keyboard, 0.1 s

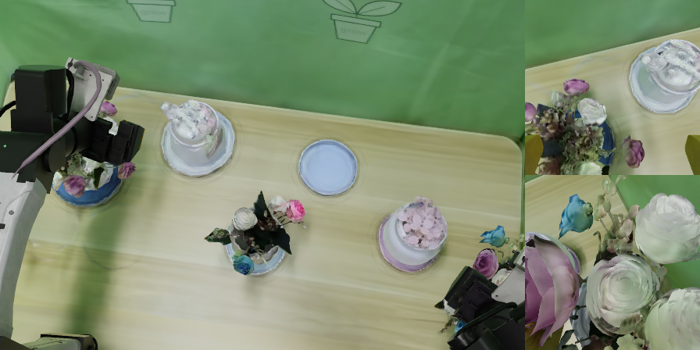R 334 861 132, 35 79 50, 82 0 -57, 67. L -251 857 404, 20 80 56, 93 2 -36, 93. Camera 1081, 0 94 34, 100 0 0

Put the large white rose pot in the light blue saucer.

R> x41 L> a7 s4
